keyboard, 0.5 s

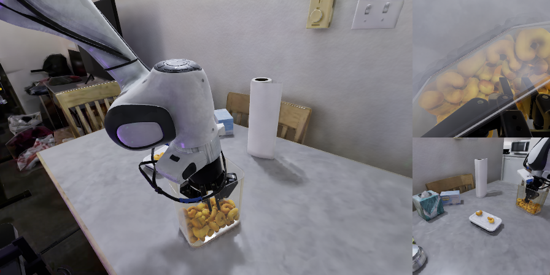R -1 385 363, 14 98 12, 99 -14 3, 17. Camera 440, -3 48 88, 100 5 0

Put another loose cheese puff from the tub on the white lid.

> x1
